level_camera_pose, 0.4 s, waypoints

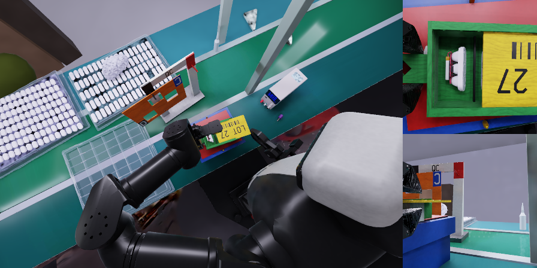R 253 773 165, -70 0 72, 0 100 0, 20. L -11 795 121, 19 98 6, 32 0 -95, 38. Camera 927, 0 98 19, 100 0 0
R563693291430500572500600500020 L497699280519598506532500405038

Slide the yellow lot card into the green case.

R565693292430499571500600500020 L497699280519598506532500405000
